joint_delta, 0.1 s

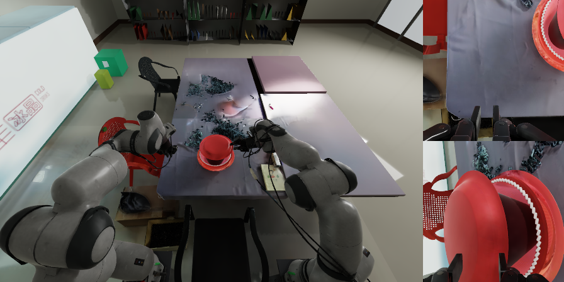R joints 31 33 -21 -100 87 126 -31, 679 -59 181, 21 79 -58, -11 -57 -82, 45. L joints -9 -13 -1 -133 -4 128 -9, 506 326 291, 15 -6 -99, 4 -100 7, 18. Camera -73 58 1096, 65 3 -76, 4 -100 0

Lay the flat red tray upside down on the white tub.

R499450472476438478545501 L500500500500500500500501
